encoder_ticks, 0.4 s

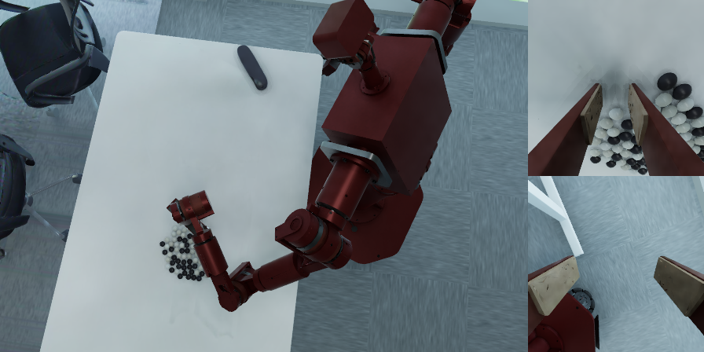R joints 118 -77 -86 -77 19 53 -8, 425 -398 -266, 32 3 -95, -2 -100 -3, 74. L joints 17 52 -52 -101 -53 107 66, 519 488 17, 0 0 -100, -97 24 0, 24. Base. Camera 248 494 1371, 10 -19 -98, -88 -48 0
3389,1176,1070,1177,2267,2652,1954,74,2245,2635,1455,902,1440,3269,2794,24,0,0,2048

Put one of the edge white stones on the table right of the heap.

3389,1176,1070,1177,2267,2652,1954,74,2246,2631,1449,916,1442,3261,2794,23,0,0,2048
